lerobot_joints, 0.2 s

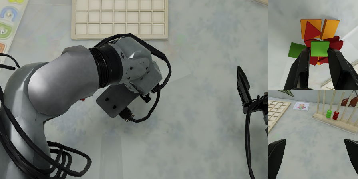R joints 5 -16 -24 -34 17 34 30, 275 -232 110, 93 19 -32, 20 -98 -1, 82. L joints -109 16 -117 22 35 -48 -37, 262 11 22, 14 9 -99, 68 71 16, 23. Camera 151 5 686, 13 1 -99, 3 -100 0
{"right_j1.pos": 5.2, "right_j2.pos": -16.2, "right_j3.pos": -24.2, "right_j4.pos": -33.5, "right_j5.pos": 17.3, "right_j6.pos": 34.0, "right_j7.pos": 29.7, "right_grip.pos": 100, "left_j1.pos": -109.3, "left_j2.pos": 16.3, "left_j3.pos": -116.8, "left_j4.pos": 22.3, "left_j5.pos": 35.1, "left_j6.pos": -48.1, "left_j7.pos": -36.9, "left_grip.pos": 29}

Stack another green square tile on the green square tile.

{"right_j1.pos": 5.2, "right_j2.pos": -16.2, "right_j3.pos": -24.2, "right_j4.pos": -33.5, "right_j5.pos": 17.3, "right_j6.pos": 34.0, "right_j7.pos": 29.7, "right_grip.pos": 100, "left_j1.pos": -112.5, "left_j2.pos": 20.7, "left_j3.pos": -115.6, "left_j4.pos": 17.6, "left_j5.pos": 30.0, "left_j6.pos": -47.8, "left_j7.pos": -40.3, "left_grip.pos": 15}
